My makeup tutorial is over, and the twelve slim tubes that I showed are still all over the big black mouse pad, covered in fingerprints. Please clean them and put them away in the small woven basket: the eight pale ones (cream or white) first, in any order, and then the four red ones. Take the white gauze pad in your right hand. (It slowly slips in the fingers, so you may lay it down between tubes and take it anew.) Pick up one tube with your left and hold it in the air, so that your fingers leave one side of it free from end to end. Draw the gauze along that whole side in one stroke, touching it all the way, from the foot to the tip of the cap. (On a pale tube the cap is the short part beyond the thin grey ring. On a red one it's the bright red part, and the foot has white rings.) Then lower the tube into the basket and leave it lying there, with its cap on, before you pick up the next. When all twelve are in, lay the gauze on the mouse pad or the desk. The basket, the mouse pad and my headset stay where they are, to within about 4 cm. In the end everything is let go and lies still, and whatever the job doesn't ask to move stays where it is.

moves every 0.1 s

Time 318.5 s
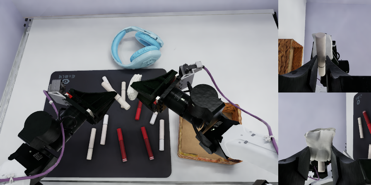C564 R493632322425510565509599495038 L476634320559508580503400508014

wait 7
R494499507 L500498501501502500490
R487497515 L500498501501505500490
R473497531 L500498500501505500490
R463502544 L500495500501504499490
R466508541 L501492498502503499490
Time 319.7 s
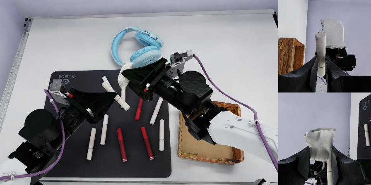C564 R485628331425508565508600497038 L476635320561510579504401510014

R474512531 L501492499502502499490
R487511515 L501492499502502499490
R494509507 L500493500
R497509503 L499495500
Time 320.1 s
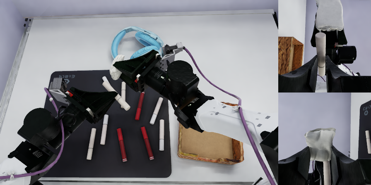C564 R481629337425508565508600497038 L477634320563509578503400509014

R498509502 L499497500
R493509497499498499490 L500498500
R489508492499497499490
R485508487499496499490
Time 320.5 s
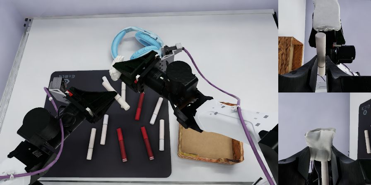C564 R480630336424509565509600496038 L477634320563509577503400509014

R483505484500495499490
R486504487500496499490
R491504492
R494504496
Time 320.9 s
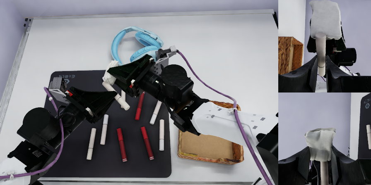C564 R477630332422509562509600496038 L477634320563509577503400509014

R495504497
R496504497
R496504498
R496504498
R496504498
R496504498
R497503498
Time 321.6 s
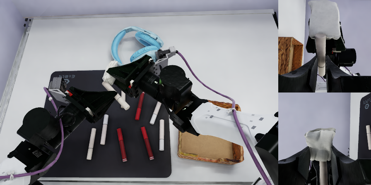C564 R476631333423510563509599496037 L477634320562509578503400509014

R498502498
R498501498
R498501498
R499501498
R499501497
R499500498
R499500497
R499500497
R499500498
R499500498
R499500498
R499500498
R499500498
R499500498
R499500498
R499500498
R499500498
R505500491
R510500485
